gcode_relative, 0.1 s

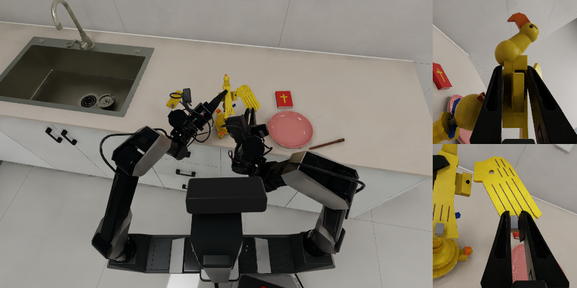R 345 -108 197, 98 -19 7, -20 -89 41, 7. L 435 -31 183, 61 -72 32, -52 -7 85, 24. Camera -115 -7 798, 50 1 -87, -2 -100 -2

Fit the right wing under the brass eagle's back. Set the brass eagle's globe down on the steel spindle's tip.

T1 G91 G1 X0.0 Y0.0 Z0.0 A-0.1 B0.1 C0.0 S0.0
T2 G91 G1 X0.0 Y0.0 Z0.0 A0.0 B0.0 C0.0 S0.0
